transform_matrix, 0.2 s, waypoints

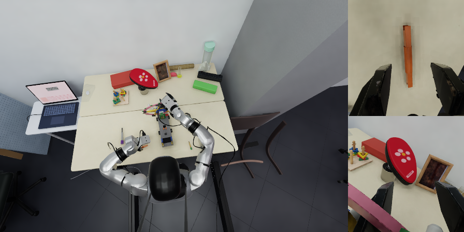R 469 -6 262, 85 50 -19, 53 -78 33, 47. L 229 180 60, 1 -8 -100, -96 -28 1, 43. Camera 45 -41 994, 38 -2 -93, -9 -100 -2
right matrix: -0.016 0.534 0.845 0.469 0.385 -0.777 0.498 -0.006 0.923 0.333 -0.193 0.262; gripper: 0.047
left matrix: 0.281 -0.960 0.009 0.229 -0.956 -0.281 -0.083 0.180 0.082 0.014 -0.997 0.060; gripper: 0.043

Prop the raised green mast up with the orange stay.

right matrix: 0.000 0.541 0.841 0.472 0.386 -0.776 0.499 -0.005 0.923 0.324 -0.208 0.261; gripper: 0.046
left matrix: 0.306 -0.952 0.011 0.226 -0.952 -0.306 0.003 0.191 0.000 -0.012 -1.000 0.054; gripper: 0.044
